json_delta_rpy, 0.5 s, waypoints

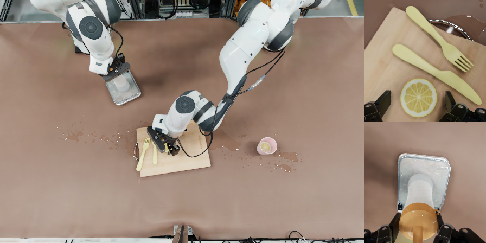R 296 -313 182, -19 -13 -97, 59 -81 0, 53. L 616 -81 31, 20 -29 -94, -82 -57 0, 80. Camera 861 26 1043, -34 -2 -94, 0 100 -2

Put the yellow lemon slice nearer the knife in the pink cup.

{"right": {"position": {"x": 6.1, "y": -20.2, "z": 32.8}, "rotation": {"roll": 0.1, "pitch": 0.0, "yaw": -2.3}, "grip": 0.16}, "left": {"position": {"x": 0.5, "y": -2.5, "z": -8.4}, "rotation": {"roll": -1.0, "pitch": -0.6, "yaw": -1.6}}}
